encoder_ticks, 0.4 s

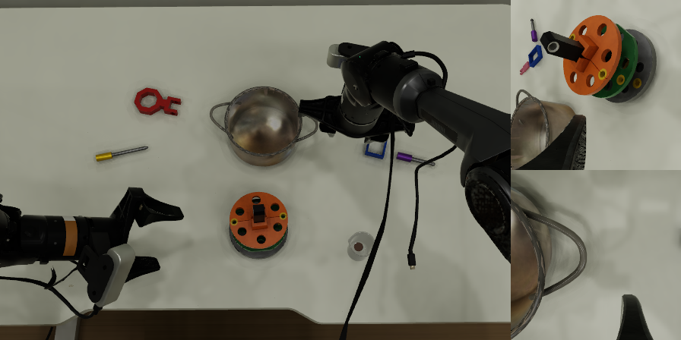R joints 26 122 -80 -6 46 38, 384 -137 102, 11 -2 -99, -15 -99 0, 47. L joints 2 110 -18 80 -54 60, 203 137 105, 16 -81 -57, -58 39 -72, 92. Camera 6 -3 885, 37 1 -93, 3 -100 0
2345,3436,1135,1985,2575,2486,47,2068,3303,1838,2956,1431,2731,92

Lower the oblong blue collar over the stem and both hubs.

2228,3504,1084,2047,2611,2387,47,2068,3303,1838,2956,1431,2731,93
